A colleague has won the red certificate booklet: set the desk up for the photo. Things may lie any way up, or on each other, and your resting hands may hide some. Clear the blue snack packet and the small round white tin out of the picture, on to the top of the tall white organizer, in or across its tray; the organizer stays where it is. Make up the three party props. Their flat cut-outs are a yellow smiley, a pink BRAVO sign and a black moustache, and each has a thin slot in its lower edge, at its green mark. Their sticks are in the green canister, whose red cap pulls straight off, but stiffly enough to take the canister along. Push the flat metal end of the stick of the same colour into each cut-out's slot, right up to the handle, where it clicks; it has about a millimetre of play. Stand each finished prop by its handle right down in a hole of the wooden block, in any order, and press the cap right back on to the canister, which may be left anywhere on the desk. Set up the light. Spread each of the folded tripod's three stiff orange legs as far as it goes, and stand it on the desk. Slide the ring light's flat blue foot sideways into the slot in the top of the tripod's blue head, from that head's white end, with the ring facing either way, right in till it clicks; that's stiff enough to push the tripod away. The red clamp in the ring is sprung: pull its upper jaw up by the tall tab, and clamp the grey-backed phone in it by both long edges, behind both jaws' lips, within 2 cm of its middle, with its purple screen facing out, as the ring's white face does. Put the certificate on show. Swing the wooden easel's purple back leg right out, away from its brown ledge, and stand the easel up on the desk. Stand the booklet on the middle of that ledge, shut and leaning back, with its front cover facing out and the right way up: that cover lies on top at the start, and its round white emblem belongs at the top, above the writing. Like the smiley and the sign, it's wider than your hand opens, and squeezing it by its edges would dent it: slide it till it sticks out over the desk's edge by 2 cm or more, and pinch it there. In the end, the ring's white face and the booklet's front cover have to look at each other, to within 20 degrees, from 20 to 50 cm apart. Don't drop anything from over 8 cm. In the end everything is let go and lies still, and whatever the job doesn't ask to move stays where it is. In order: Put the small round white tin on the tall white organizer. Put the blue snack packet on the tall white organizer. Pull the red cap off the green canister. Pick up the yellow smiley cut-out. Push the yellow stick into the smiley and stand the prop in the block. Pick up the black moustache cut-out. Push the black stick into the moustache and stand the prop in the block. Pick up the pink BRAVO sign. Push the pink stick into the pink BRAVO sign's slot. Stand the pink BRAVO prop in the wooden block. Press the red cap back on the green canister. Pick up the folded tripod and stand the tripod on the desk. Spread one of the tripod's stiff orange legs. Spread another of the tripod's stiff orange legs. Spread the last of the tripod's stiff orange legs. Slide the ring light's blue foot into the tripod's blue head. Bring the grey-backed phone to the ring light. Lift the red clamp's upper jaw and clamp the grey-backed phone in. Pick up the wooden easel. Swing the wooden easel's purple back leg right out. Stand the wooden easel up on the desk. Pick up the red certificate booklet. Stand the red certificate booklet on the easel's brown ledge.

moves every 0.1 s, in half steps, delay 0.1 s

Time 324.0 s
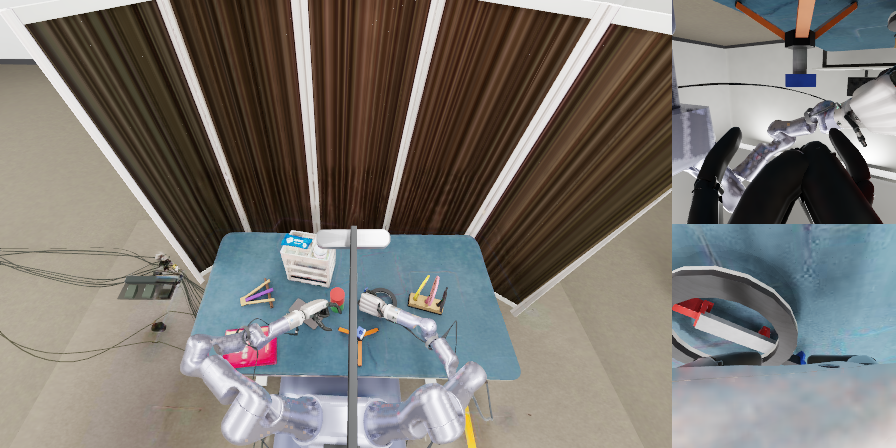C552 R537805378509589545401504513036e598745288 L497783347586521453548499588070e401715302

R497502495500494500500
R494498497
R497498500
hold
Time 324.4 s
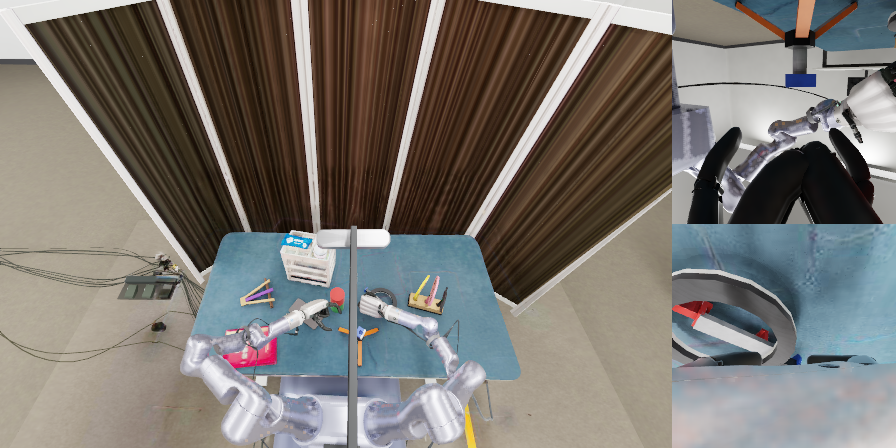C552 R536806377508588546400504508036e597745289 L497783347586521453548499588070e401715302

hold
R500514508
R502526515500502500500
R498526514
R495520512500502503500
R498516509
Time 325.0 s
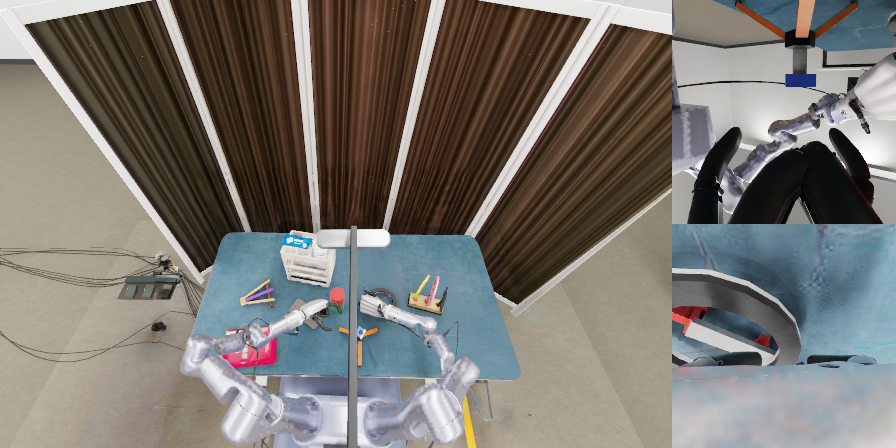C552 R537810380509588546401505510036e594746291 L497783347586521453548499588070e401715302

R497514506
R496510507
R496506504
R496506504
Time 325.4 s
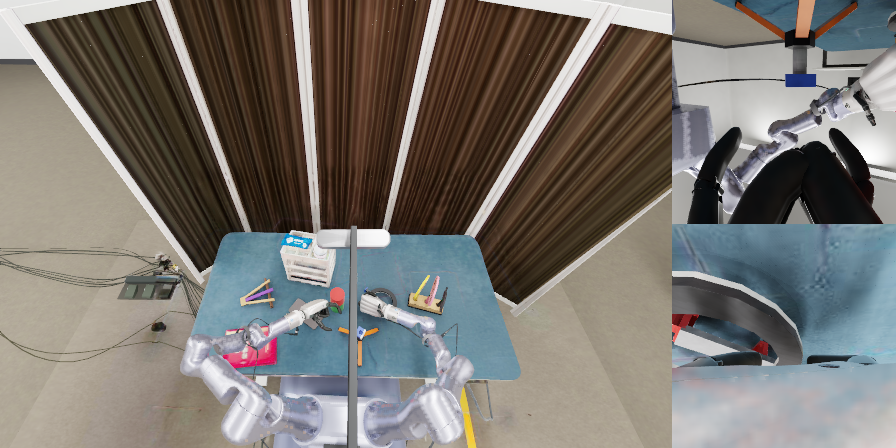C552 R538813381508588546401504510036e590747293 L497783347586521453548499588070e401715302

R499510507
R497510506
R495504503499502501466
R496500502499502501466
